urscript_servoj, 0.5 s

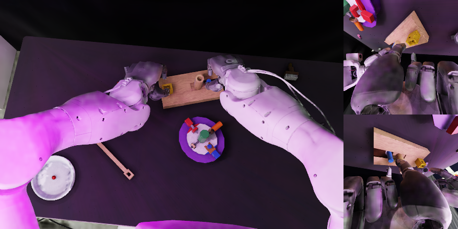R joints 98 -10 -43 59 -51 -5 -19, 598 -30 76, 2 18 -98, -99 11 0, 24, tips -46 -78 198, -42 -110 198, -24 -78 97, -4 -79 90, 16 -86 80. L joints 109 -26 -53 84 -42 -25 -21, 557 107 100, 10 -33 -94, 96 30 0, 32, tips -45 80 195, -43 120 195, -24 82 99, -5 83 92, 16 87 82. Camera 238 50 953, 26 3 -97, 11 -99 0
servoj([1.7152, -0.1828, -0.7448, 1.0217, -0.8941, -0.0853, -0.3388]) # right
rq_move(190) # right
set_thumb([-0.046, -0.078, 0.198]) # right
set_index([-0.042, -0.110, 0.198]) # right
set_middle([-0.024, -0.078, 0.097]) # right
set_ring([-0.004, -0.079, 0.090]) # right
set_little([0.016, -0.086, 0.080]) # right
servoj([1.9067, -0.4476, -0.9190, 1.4683, -0.7258, -0.4431, -0.3693]) # left
rq_move(173) # left
set_thumb([-0.045, 0.080, 0.195]) # left
set_index([-0.043, 0.120, 0.195]) # left
set_middle([-0.024, 0.082, 0.099]) # left
set_ring([-0.005, 0.083, 0.092]) # left
set_little([0.016, 0.087, 0.082]) # left

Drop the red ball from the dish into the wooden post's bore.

servoj([1.7475, -0.1996, -0.7383, 1.0557, -0.8874, -0.0738, -0.3512]) # right
rq_move(183) # right
set_thumb([-0.046, -0.079, 0.198]) # right
set_index([-0.042, -0.109, 0.197]) # right
rq_move(166) # left
